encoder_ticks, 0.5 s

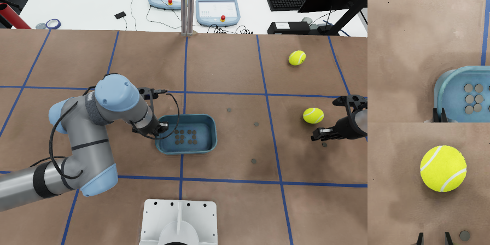R joints 47 -101 104 -58 121 54, 375 -553 47, 0 0 -100, -1 -100 0, 35. L joints -26 -123 -100 -97 -109 -78, 372 99 68, 1 -11 -99, 7 -99 11, 7. Camera 199 -14 647, 36 1 -93, 3 -100 0
2585,899,3232,1391,3425,2665,35,1754,654,906,943,809,1161,7

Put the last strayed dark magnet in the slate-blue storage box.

2607,844,3198,1468,3438,2645,35,1754,654,906,943,809,1161,0
